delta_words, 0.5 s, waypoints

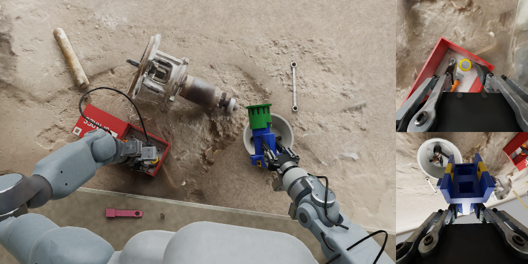R 205 1308 252, -30 62 72, -95 -27 -16, 34. L -148 1506 227, 43 90 2, 5 0 -100, 42. Camera 1551, 0 98 21, 100 0 0

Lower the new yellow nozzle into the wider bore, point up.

R left 40 up 42 near 48 tipnear 26 cw 3 tipleft 2 close 34 L left 1 down 2 away 3 tipaway 0 close 42
